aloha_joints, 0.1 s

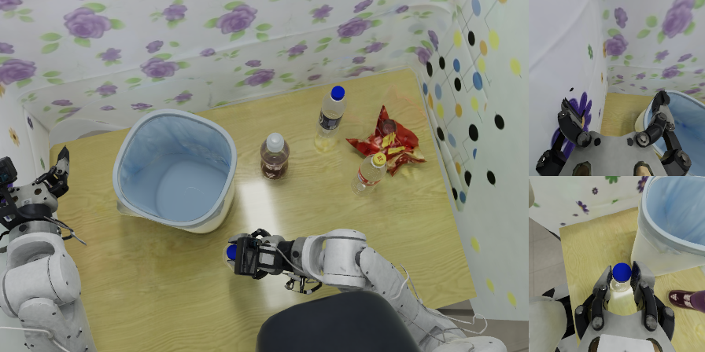R joints -78 -77 60 -130 -58 -25 68, 319 72 267, 33 83 -45, 93 -35 4, 34. L joints 58 -61 -99 -119 63 10 -71, 549 375 460, 96 7 -28, 8 -100 1, 120. Camera 197 38 1279, 25 -7 -97, -26 -96 0
[1.006, -1.067, -1.737, -2.080, 1.092, 0.179, -1.234, 1.00, -1.363, -1.348, 1.041, -2.276, -1.016, -0.437, 1.182, 0.28]

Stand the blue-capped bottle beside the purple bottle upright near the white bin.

[1.006, -1.067, -1.737, -2.080, 1.092, 0.179, -1.234, 1.00, -1.324, -1.418, 0.943, -2.221, -1.078, -0.423, 1.184, 0.13]
